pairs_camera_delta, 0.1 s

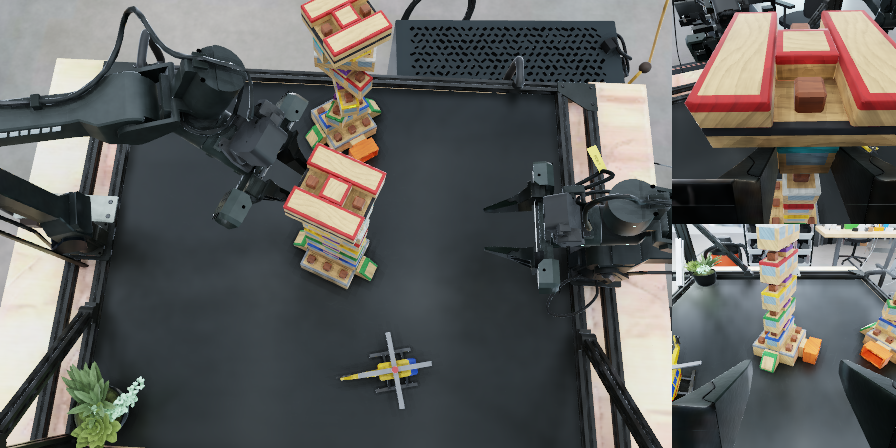R 235 8 789, -94 4 34, 6 -96 29, 57. L -38 -44 692, 80 50 33, -43 86 -26, 31. Camera 959, 0 -28 -96

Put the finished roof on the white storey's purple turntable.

R: position x=+0 y=+0 z=+0 rotation rx=+0.0 ry=+0.0 rz=-0.1 grip=+1 | L: position x=+0 y=+2 z=+6 rotation rx=-0.4 ry=+0.1 rz=+0.0 grip=-31
